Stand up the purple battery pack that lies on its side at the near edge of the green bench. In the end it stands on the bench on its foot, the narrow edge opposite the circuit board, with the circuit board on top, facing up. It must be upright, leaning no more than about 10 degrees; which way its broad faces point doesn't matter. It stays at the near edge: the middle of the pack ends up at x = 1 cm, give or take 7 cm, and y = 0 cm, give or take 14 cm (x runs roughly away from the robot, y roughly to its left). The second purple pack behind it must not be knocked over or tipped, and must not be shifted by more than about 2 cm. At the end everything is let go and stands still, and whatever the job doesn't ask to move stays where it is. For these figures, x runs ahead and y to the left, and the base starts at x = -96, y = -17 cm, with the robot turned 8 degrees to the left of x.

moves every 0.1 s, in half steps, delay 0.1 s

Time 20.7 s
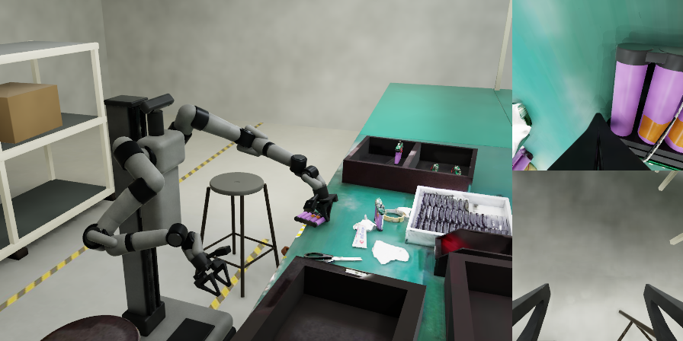C521 R471729585564566461467478408089e362697618 L568709672527595487425529560000e486642737

L502438488495502493514
L493422494488504486507
L483438505478504479508
L479468517472502475500
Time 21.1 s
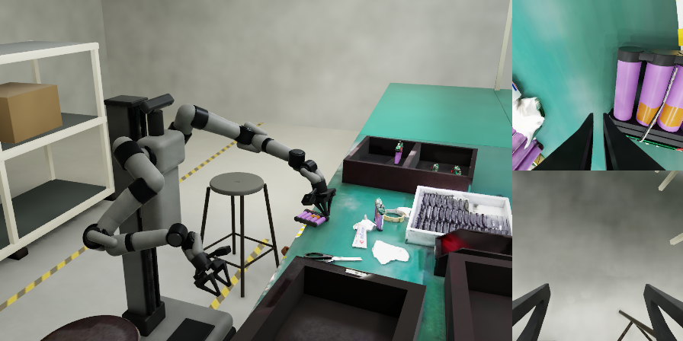C521 R471729585564566461467478408089e362697618 L566701671530594482428535560008e485640741

L471492525472502475509
L466504527473502477508
L466496523472504475511
L467488520472504475507
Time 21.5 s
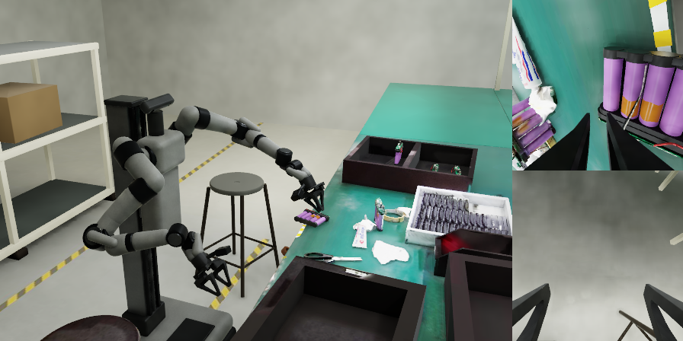C521 R471729586564566461467478408089e362697618 L560699675545582464438558553017e479639757

L467490520472502475510
L467492520472502475508
L465492519470504475511
L464492517470504475507
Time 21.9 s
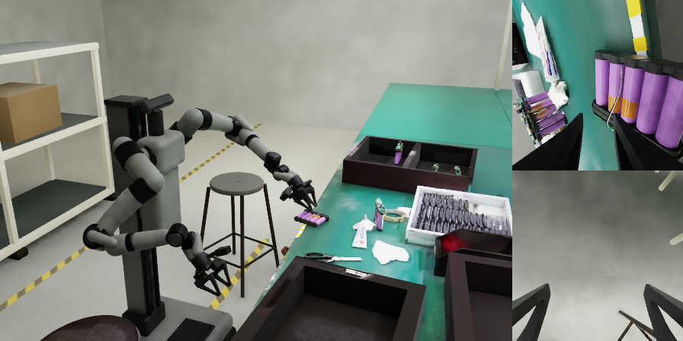C521 R471729586564566461467478408089e362697618 L554698679557564449451577541030e472638768

L463492515470504475510
L460490512472506475507
L477490507485504485500
L481490506486504486508
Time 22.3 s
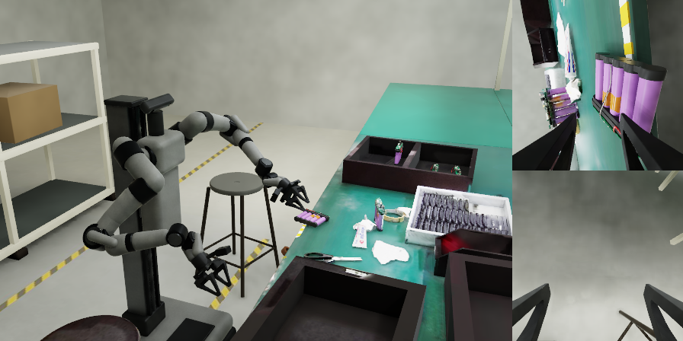C521 R471729586564566461467478408089e362697618 L547699684565544438464589527041e467639773

L479482502482506482507
L476484504480506482500
L486490502489504489500
L488488496490504491507
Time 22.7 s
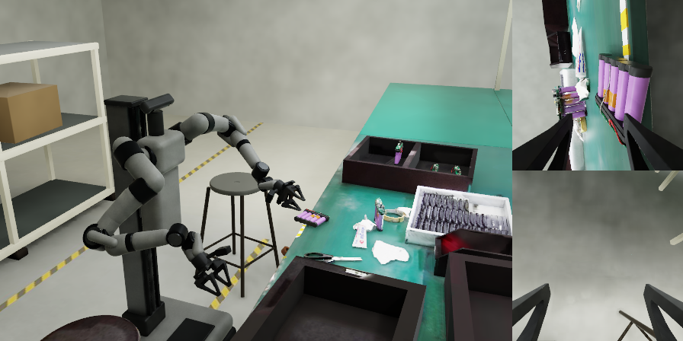C521 R471729586564566461467478408089e362697618 L543698686567532433473594518047e465640775

L487482495489504489507e491518510
L486484497487504488505e490522513
L483492501487502490500
L481494501487502490500
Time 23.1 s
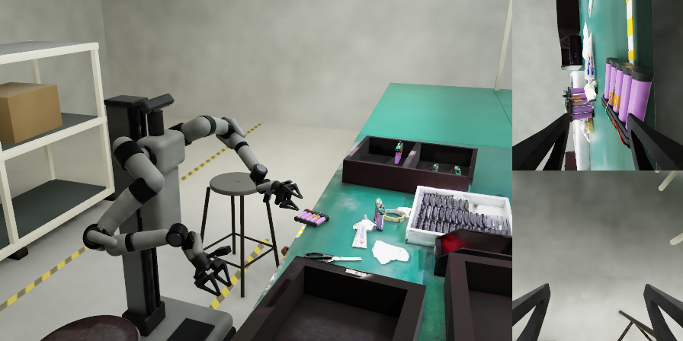C521 R471729586564566461467478408089e362697618 L541697686568524430479597512054e464643777

L489490500492502490500
L494486496495504493500
L500482494496502495500
L500482494496502495500
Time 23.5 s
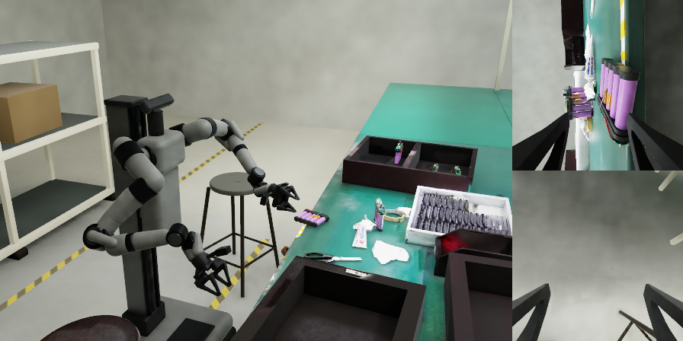C521 R471729586564566461467478408089e362697618 L539699687568520429481598509054e463645778

L499484492
L502484495
L501484493
L502484495
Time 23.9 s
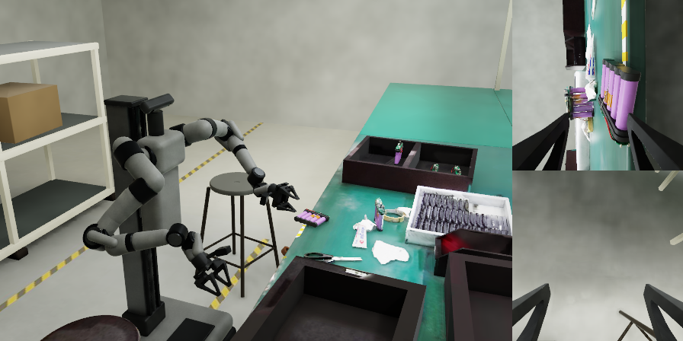C521 R471729586564566461467478408089e362697618 L539698687568519429482598509054e462646778

L500488496
L498492496
L499496498
hold
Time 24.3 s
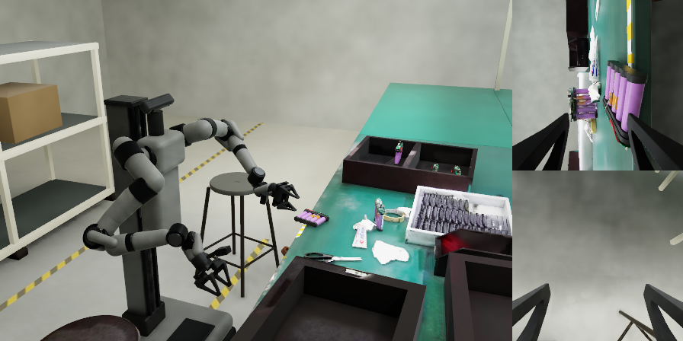C521 R471729586564566461467478408089e362697618 L539697687568517428483598508054e462646778

hold
L500514500497500493500
L498532501494500485500
L489568500489500485500
L479590496489502489500
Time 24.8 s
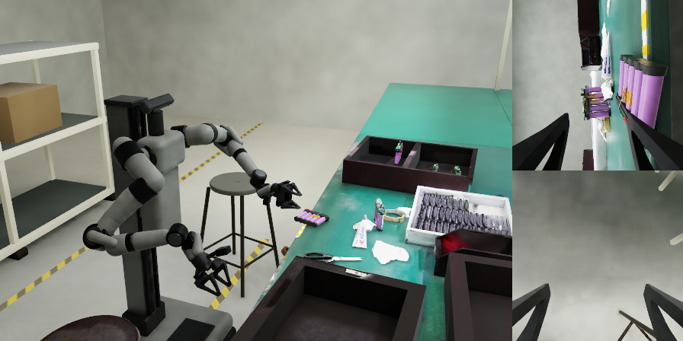C521 R471729586564566461467478408089e362697618 L541696686569507428496600505054e460655779

L484574498491498495500
L506540493496498500496
L522508485e480556473
L530492483498498496500e482554471
